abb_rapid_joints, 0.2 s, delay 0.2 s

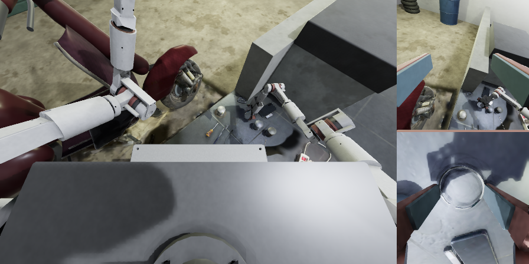R joints 144 -74 -137 -27 47 72 -94, 627 -389 15, 0 0 -100, 99 14 0, 61. L joints -143 -114 124 -99 -6 90 -24, 721 -57 766, 70 -57 -44, -55 -81 18, 78. Torso joints 13. Base. Camera 117 1 947, 37 0 -93, 0 -100 0
T_ROB_R: MoveAbsJ [144.0,-73.8,-136.6,-27.0,47.4,72.4,-94.2], vmax, fine, tool0;
T_ROB_R: g_MoveTo 61.2;
T_ROB_L: MoveAbsJ [-143.1,-114.3,124.2,-98.7,-6.4,89.7,-24.2], vmax, fine, tool0;
T_ROB_L: g_MoveTo 78.2;
Set_torso [13.3];
Set_base [0.0,0.0,0.0];

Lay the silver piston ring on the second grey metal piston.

T_ROB_R: MoveAbsJ [143.6,-71.7,-136.2,-32.3,47.2,75.8,-92.3], vmax, fine, tool0;
T_ROB_R: g_MoveTo 49.8;
